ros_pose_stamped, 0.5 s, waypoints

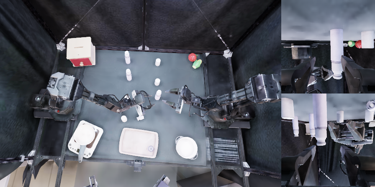R 53 -140 128, 27 93 -26, -96 28 2, 50. L 43 -65 70, 33 -87 -36, 94 34 2, 50. Camera -235 -12 1015, 32 1 -95, 5 -100 0
right_pose: {position: {x: 0.0532, y: -0.1400, z: 0.1276}, orientation: {x: -0.469, y: 0.639, z: 0.372, w: 0.483}}
right_gripper: {position: 0.0503}
left_pose: {position: {x: 0.0426, y: -0.0654, z: 0.0697}, orientation: {x: 0.478, y: 0.671, z: -0.318, w: 0.469}}
left_gripper: {position: 0.0504}

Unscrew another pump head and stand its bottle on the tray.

right_pose: {position: {x: 0.0657, y: -0.1460, z: 0.1161}, orientation: {x: -0.454, y: 0.641, z: 0.360, w: 0.502}}
right_gripper: {position: 0.0511}
left_pose: {position: {x: 0.0627, y: -0.0678, z: 0.0669}, orientation: {x: 0.460, y: 0.682, z: -0.311, w: 0.477}}
left_gripper: {position: 0.0512}
